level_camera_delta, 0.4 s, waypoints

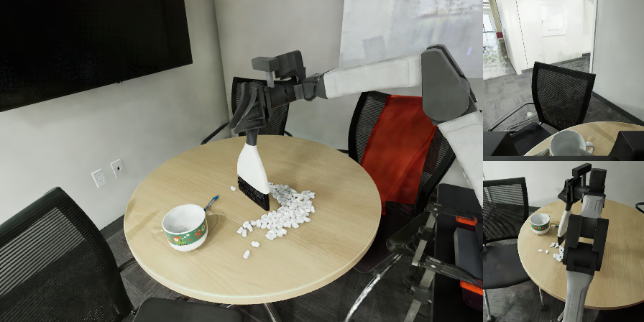R -37 233 590, -91 11 -40, -40 3 92, 33. Camera 548, -5 49 87, 100 10 0

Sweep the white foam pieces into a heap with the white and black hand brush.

R472513444502494495489
